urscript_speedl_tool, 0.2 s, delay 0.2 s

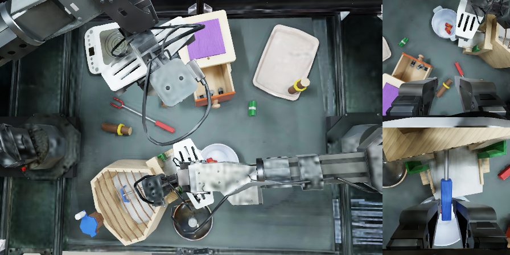R -12 601 -58, -9 100 -4, -33 1 94, 15. L -61 420 119, 19 94 -30, -79 -3 -61, 26. Camera 702, -3 100 9, 100 3 0

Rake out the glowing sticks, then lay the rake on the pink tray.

speedl(in_tool([-0.001, -0.001, 0.004, 0.00, 0.00, 0.00]), a=5) # right
rq_move(255) # right
speedl(in_tool([0.000, 0.000, 0.000, 0.00, 0.00, 0.00]), a=5) # left
rq_move(151) # left
